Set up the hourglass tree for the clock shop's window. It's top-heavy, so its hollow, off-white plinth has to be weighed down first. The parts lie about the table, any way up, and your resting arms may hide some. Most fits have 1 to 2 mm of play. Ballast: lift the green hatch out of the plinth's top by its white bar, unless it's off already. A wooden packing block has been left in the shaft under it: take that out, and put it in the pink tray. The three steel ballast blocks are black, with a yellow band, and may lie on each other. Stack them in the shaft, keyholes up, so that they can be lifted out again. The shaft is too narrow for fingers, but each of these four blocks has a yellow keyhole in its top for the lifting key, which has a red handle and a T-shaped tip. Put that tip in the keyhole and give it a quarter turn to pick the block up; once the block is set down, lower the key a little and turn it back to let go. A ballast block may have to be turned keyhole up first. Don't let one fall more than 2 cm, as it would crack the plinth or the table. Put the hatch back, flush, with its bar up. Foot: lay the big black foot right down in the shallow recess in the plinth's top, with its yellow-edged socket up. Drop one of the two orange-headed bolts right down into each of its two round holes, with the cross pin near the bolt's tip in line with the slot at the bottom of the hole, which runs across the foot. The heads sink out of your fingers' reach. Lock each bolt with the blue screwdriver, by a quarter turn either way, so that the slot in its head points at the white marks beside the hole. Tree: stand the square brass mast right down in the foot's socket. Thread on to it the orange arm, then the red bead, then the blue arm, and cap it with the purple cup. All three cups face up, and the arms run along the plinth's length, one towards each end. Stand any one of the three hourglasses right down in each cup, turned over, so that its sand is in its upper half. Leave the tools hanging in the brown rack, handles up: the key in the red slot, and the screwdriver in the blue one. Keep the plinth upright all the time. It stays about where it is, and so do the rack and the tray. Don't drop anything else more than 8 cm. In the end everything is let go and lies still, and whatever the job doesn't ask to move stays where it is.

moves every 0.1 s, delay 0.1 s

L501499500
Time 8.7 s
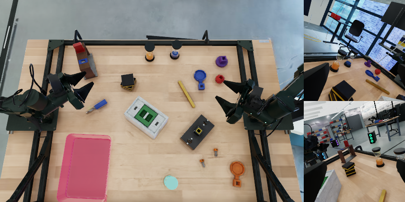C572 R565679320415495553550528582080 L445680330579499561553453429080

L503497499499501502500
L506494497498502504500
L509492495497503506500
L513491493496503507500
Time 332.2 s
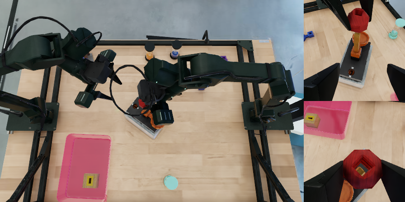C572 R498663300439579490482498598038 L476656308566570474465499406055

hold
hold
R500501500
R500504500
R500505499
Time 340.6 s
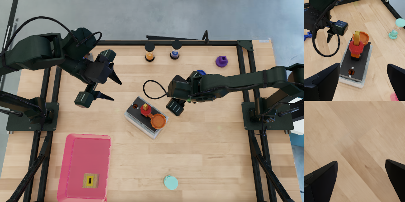C572 R534712328474588539565486575054 L476656308566570474465499406055

R544520523509524499500
R538515518508520499500
R529510513507515499500
R517506507504509500500
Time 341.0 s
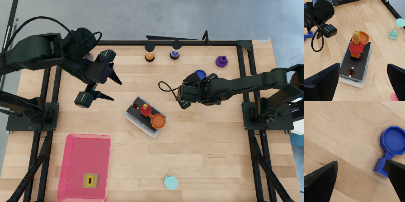C572 R548719336489584554583478551054 L476656308566570474465499406055

R507502503502503500500
hold
hold
hold
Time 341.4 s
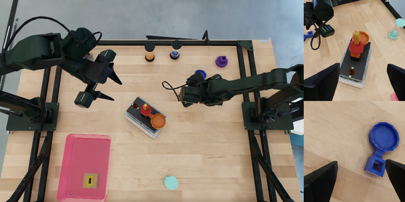C572 R553720338493581558587477543054 L476656308566570474465499406055

hold
R501501500501501501500
R502502498502504502500
R505504497503507502500
R507505495505510504500
R510506495507512506500
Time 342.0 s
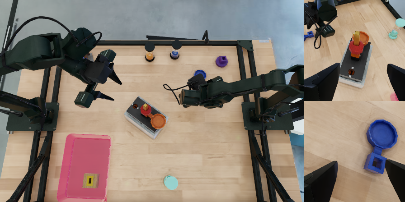C572 R554721338494579561590478537054 L476656308566570474465499406055

R511506495509513507500
R510505495510512508500
R510504495510511510500
R509503495510510511500
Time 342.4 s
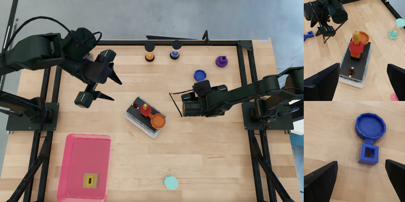C572 R557723336497572569596483521054 L476656308566570474465499406055

R507501497510509511500
R506500497509506509500
R504499498506504508500
R503500499504502504500
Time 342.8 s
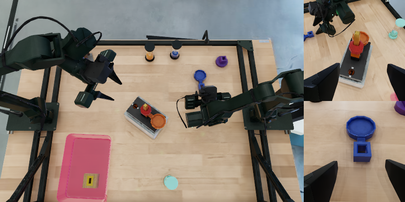C572 R560723335496562579600497507054 L476656308566570474465499406055

hold
hold
hold
hold
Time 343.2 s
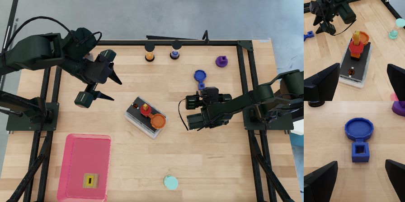C572 R561723334495559581600501506054 L476656308566570474465499406055

hold
R500503504
R500506508
R499507510
R499507510
R499508510
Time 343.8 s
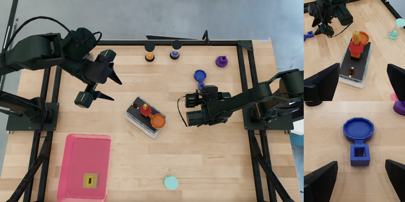C572 R561725337496559581600500505054 L476656308566570474465499406055

R500508511
R499507511500501501500
R500507511
R500506508
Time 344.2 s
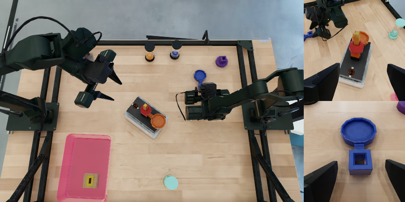C572 R561728342496559581600500505054 L476656308566570474465499406055

R500504505
R499503504
R500503504
R500502503
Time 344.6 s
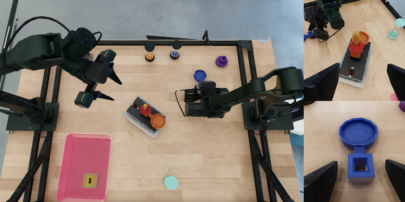C572 R560730344496558581600501505054 L476656308566570474465499406055

hold
R499500500500500500460
R500500499500500499460
R500500499500500500460
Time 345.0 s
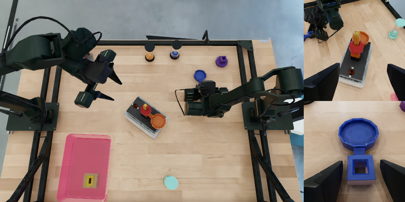C572 R560730345496558581600501505042 L476656308566570474465499406055

R499500500500500500475
R499501500499500500475
R500501500499500500475
R500495500
